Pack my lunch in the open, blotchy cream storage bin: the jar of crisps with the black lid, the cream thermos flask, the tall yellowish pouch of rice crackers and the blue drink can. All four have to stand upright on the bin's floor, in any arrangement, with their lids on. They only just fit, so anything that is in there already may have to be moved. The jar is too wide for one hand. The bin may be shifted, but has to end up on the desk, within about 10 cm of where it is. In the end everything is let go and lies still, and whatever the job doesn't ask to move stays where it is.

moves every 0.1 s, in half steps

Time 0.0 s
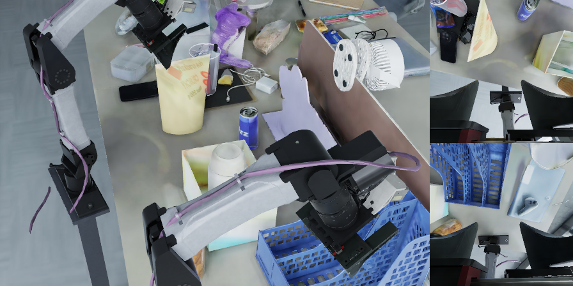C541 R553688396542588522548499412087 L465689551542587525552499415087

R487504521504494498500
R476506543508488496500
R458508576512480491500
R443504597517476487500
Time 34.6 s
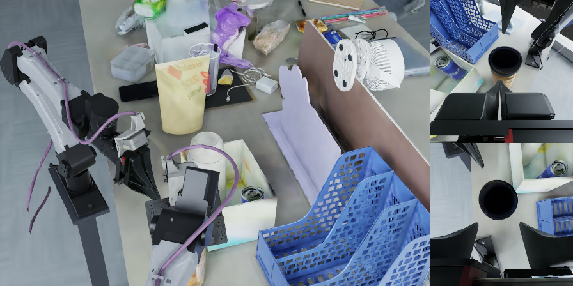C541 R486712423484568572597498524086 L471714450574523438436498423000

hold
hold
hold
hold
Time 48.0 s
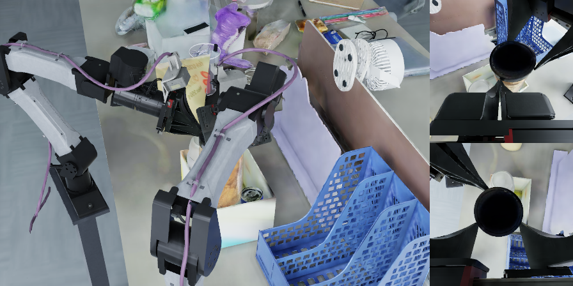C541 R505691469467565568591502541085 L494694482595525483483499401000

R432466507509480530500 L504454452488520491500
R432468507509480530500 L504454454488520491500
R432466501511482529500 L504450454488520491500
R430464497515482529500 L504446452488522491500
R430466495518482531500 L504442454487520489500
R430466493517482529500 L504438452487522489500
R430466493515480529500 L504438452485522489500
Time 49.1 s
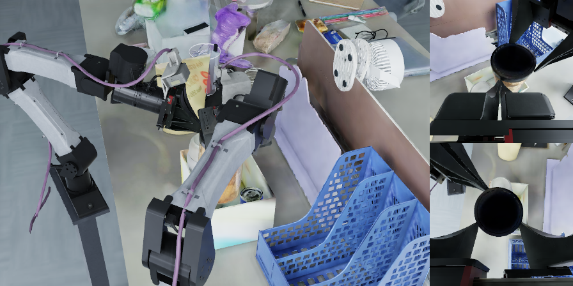C541 R505690468468557575592502538085 L495692482596523484483499401000

R432502497507478522500 L500492454488518491500
R432506497505476522500 L498494456488518491500
R432506497505478520500 L498494456488518491500
R432506497505478518500 L498492456488518491500
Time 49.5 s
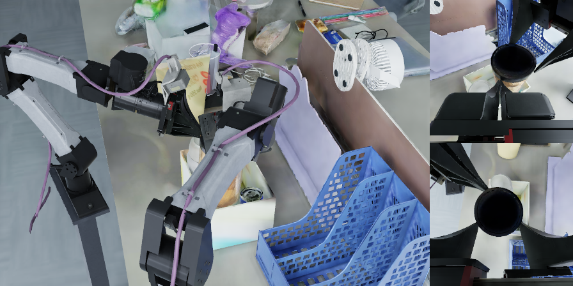C541 R505694469468557575593503538085 L495696483596522484484499401000

R434508497505478518500 L498492456488516491500
R434500497505478518500 L498484456488516493500
R434492497505478518500 L498478456488516493500
R434486497505478518500 L498470456488518491500
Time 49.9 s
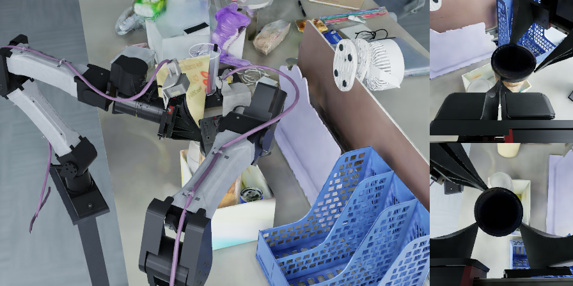C541 R505697469468557575593503538085 L495698483596522484484499401000

R434486497505478518500 L498470456488518491500
R434486497505478518500 L498470456488518491500
R434486497505478518500 L498470456488518493500
R434486497505478518500 L498470456488518493500
R434486497505478518500 L498470456488518493500
R432504497503476512500 L496486452488518493500
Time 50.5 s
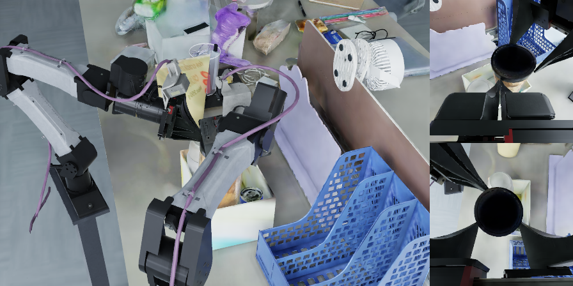C541 R505697469468558575593503538085 L495698483596522484484499401000

R430520499502476508500 L494502448486516495500
R430534497500474506500 L493516446486516495500
R430538497500474506500 L493518446484516495500
R430540497502474508500 L495522444484516495500
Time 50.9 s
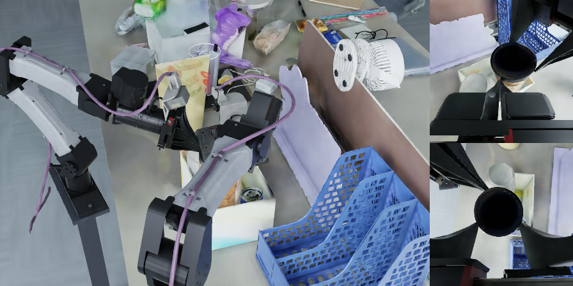C541 R504704468469561573592501539085 L494707482596524485485500401000

R430544497504474508500 L497528444484516495500
R432544497504476510500 L499528444484516495500
R432544497504476510500 L501528444482516495500
R432534497504476510500 L501516444482516497500
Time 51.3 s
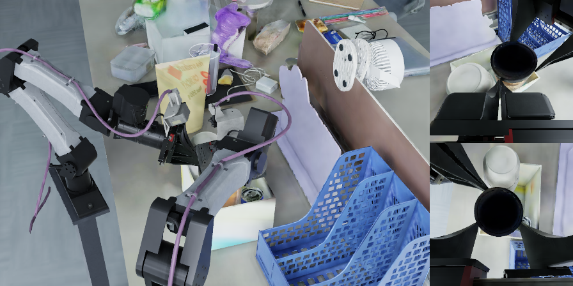C541 R504715468470563572592500539085 L494717482596525486486500401000

R432522497505476512500 L499504446484516497500
R434512499507476512500 L501492448484516497500
R436508499507478514500 L501490448484516495500
R436510497505478514500 L501490448484516497500
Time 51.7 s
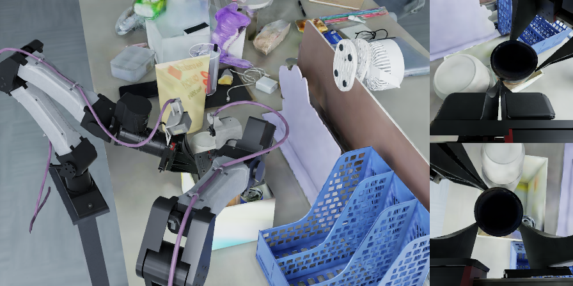C541 R504719468470563571592499539085 L493722481595528487486500401000

R436512497503478514500 L501492448484514497500
R436508499503478514500 L502488450484516497500
R436508499503478514500 L502488450484516497500
R436508499501478516500 L500488450484516499500
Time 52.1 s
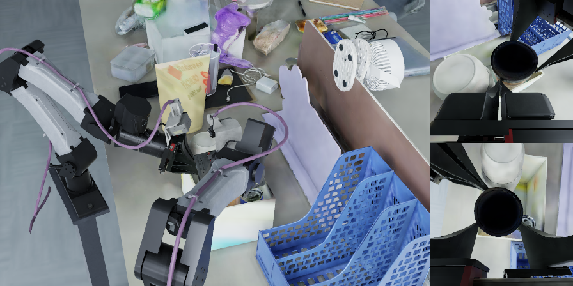C541 R504720468471563572592499539085 L493722481596527487487500401000

R436508499501478516500 L500488450484516499500
R436508499501476514500 L500488450484516499500
R436508499501476514500 L500488450484516499500
R436508499501476514500 L500488450484516499500
R436508499501476514500 L500488450484518499500
R460510496500484510514 L500492462488512499490
R482512493498492504500 L501498474492506500500
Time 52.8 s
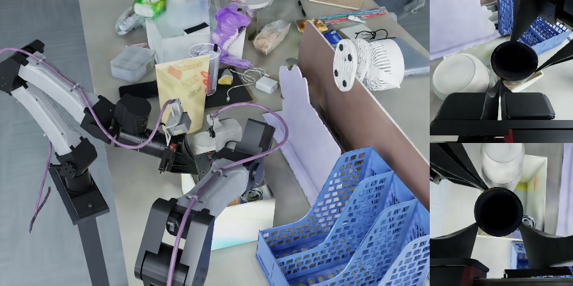C541 R504720468471563572592499539086 L493722481596527487487499401000

R494512490498498500500 L501500482494504500500
R505512488496502498500 L502504490496500500500
R511506469496502500500 L487472489494502498500
R516496449498500504500 L473440489492502494500
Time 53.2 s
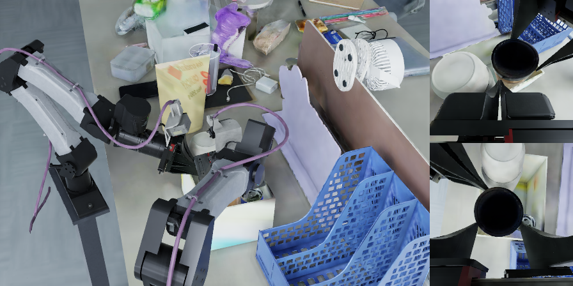C541 R504720466471563572592499539087 L492723481595529487486500401000

R525484435502502504500 L464410496492500494500
R535470434512506503500 L468382502490498492500
R551458437522514503500 L475366527490490500500
R561454437528518507500 L480362549490484508500
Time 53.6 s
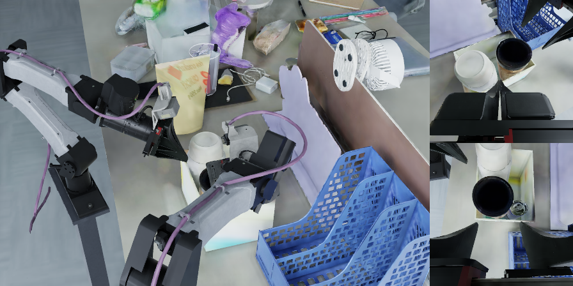C541 R512713456475556579595498532087 L484711485593536488487500401000

R565450439530522509500 L486368579490476504514
R563450441533520510500 L485380599492470498508
R557452441531520511500 L479418611494468494510
R555454443531518513500 L478438617496468490500
